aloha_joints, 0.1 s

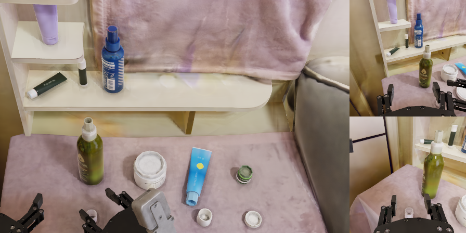R joints 21 2 -79 -71 26 -7 -29, 381 243 81, 72 68 -17, 69 -73 2, 50. L joints 5 93 64 -107 -63 -56 13, 349 368 174, 94 -29 -17, -29 -96 0, 70. Camera -5 206 809, 62 -10 -78, -5 -99 9
[0.096, 1.617, 1.109, -1.871, -1.096, -0.974, 0.221, 0.99, 0.362, 0.035, -1.376, -1.245, 0.450, -0.125, -0.508, 0.71]

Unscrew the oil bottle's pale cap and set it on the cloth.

[0.096, 1.617, 1.109, -1.871, -1.096, -0.974, 0.221, 1.00, 0.361, 0.033, -1.375, -1.249, 0.451, -0.129, -0.506, 0.71]
